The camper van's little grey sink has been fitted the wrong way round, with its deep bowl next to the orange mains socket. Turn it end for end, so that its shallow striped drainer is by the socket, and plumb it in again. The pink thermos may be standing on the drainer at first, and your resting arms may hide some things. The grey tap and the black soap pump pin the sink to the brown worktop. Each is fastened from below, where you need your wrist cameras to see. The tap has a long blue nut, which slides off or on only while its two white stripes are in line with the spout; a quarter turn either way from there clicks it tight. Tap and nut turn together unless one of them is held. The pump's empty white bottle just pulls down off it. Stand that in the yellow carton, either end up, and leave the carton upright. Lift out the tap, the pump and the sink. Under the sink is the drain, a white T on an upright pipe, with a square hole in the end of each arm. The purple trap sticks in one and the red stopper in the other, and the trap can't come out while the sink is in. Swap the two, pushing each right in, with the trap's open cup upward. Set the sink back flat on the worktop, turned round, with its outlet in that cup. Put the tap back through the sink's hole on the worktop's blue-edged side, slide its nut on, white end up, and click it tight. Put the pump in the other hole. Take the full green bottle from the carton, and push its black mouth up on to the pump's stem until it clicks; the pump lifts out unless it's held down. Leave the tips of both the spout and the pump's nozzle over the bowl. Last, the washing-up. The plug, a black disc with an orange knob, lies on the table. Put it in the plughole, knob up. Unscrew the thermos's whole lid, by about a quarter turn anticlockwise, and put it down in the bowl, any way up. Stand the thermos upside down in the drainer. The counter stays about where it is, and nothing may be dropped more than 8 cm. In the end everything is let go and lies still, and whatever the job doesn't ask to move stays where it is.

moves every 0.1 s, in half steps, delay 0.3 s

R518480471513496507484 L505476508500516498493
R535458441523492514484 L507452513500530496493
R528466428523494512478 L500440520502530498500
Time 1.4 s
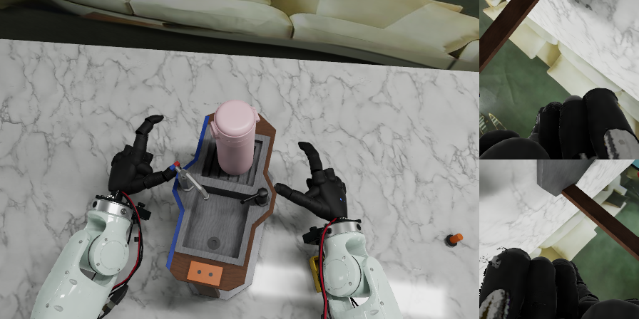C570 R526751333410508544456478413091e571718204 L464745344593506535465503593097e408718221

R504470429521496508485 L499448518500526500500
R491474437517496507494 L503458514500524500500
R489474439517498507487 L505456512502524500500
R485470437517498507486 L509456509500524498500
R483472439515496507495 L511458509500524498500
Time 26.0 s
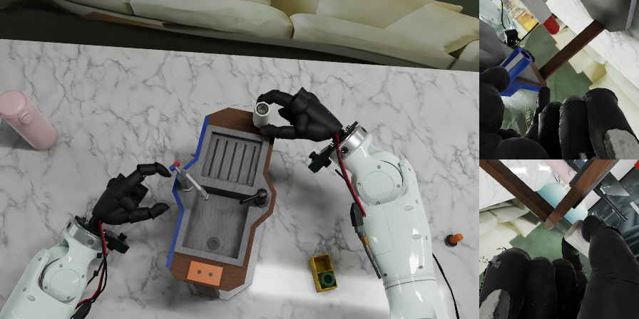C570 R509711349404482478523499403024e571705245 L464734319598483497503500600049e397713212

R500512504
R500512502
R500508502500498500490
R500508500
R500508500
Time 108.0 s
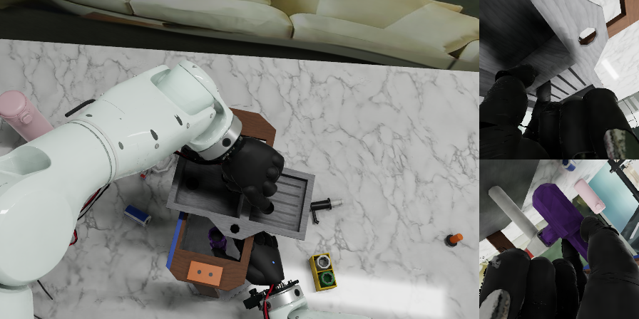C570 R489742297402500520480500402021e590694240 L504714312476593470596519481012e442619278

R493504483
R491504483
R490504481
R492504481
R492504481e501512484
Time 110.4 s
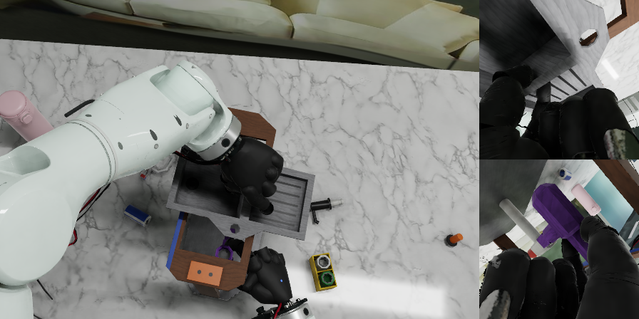C570 R495742289402497518482501402021e596693234 L504714313477593471597518481023e442619278

R574496492516494501490e527478466 L507466493
R576496492516494499490e527480464 L512452497e517470481
R570494498514496499490 L506448498511512493500e510458473
R560490503514498497490 L492452497522520494500
R555488506514496497490 L488448497523524492500
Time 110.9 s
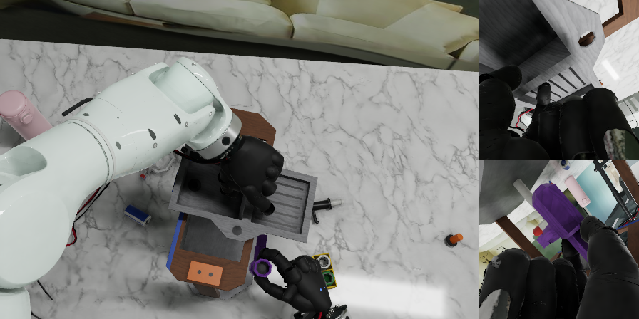C570 R513741285401492511488514402021e603687228 L505709312477592470597518481032e441616276

R557486508514496497490 L490444499525524490500
R555484514514496495490e514482477 L492440501525524490505
R552480518513498493490e514482477 L492438501525526490505
R552476522513498493490 L494438506525526488505
R550476518513498493490 L497438508523524488500
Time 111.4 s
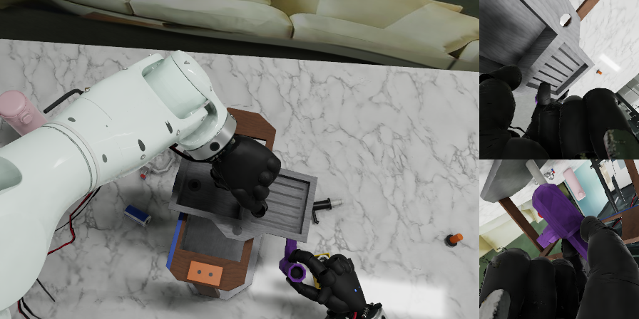C570 R526737285400493505494526404021e607682223 L501698312477597495592519465034e439606270

R551466532517498489490 L501446510519522490500
R549458540517496487490 L507454509517520491500
R548454546519496484490 L507460509515518493500
R538452549517498483490 L509462511515518493500
R530448554515498481490e511474487 L513464513515518491500
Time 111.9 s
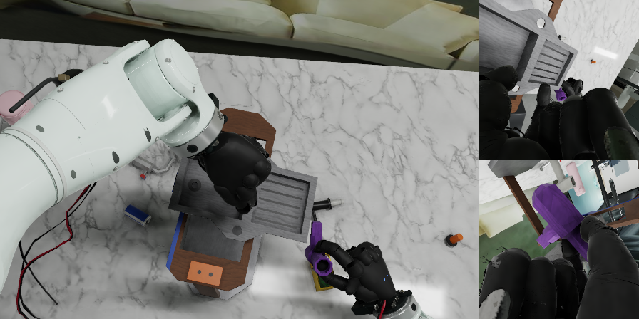C570 R538730291400500501499538408021e610676220 L500687314486597518584521450038e435600264

R526444554515498481490e509476489 L513464513515518491500
R518442555515498481490 L515466515515518493506
R508442556512496477490 L517466517515520493506
R502438556512496477490 L519468517513520493500e493508509
R496438556512496477490 L522468518511522493500e495512514
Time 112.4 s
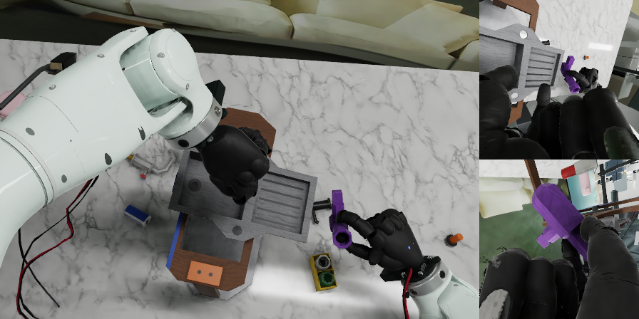C570 R545720302402517499509548413021e612670218 L502680317495595532577525441041e434599263

R486438555510494475490 L524464520511522491500
R484440551510494477490 L522468520511520493500
R478440548508494477490 L515480509506512496500
R468444547506494475490 L508492501
R465444541506492479490 L504496498
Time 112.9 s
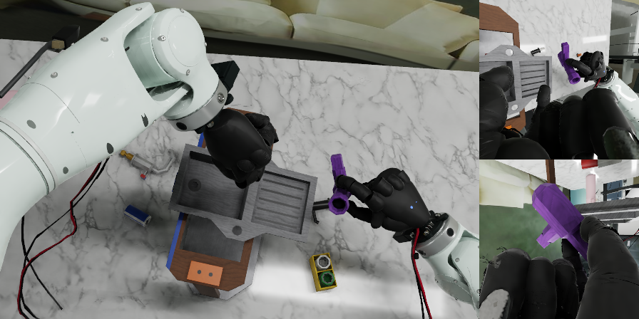C570 R543707315408539496525550417021e613665220 L506673322506590543566529430043e434600264

R461448537506492479490 L504494498
R453450536504490476490 L504494498e488506505
R453450534504490478490 L504494498e487506507
R448452530504490480490 L504494498
R446458526502490478490 L502494498
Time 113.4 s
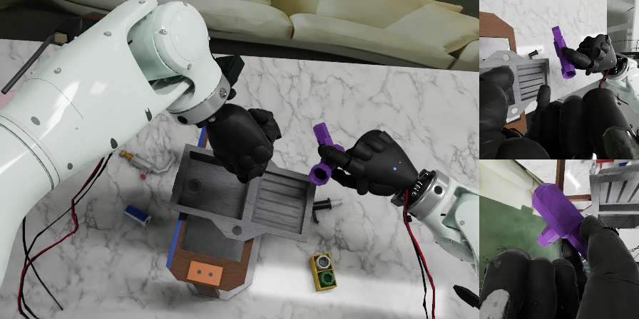C570 R534697325419558491541544420021e612662227 L506673323506590543565530430043e435601265

R446458524502488480490 L502494498
R467468517503494490490 L502494498
R473478514501496492490 L502494498
R473484512499496490490 L502494500
R467480511501494490490 L502496500
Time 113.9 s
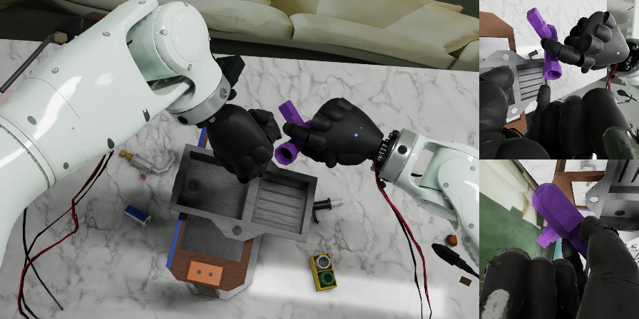C570 R522689330431571485555538425021e608660237 L506672323507590543565529429043e433602266

R477482510501494492490 Le488506505
R481484508500496494490 Le489506507
R487486509500498496490 L504496498
R487488507502498496490
R487490507502498496490
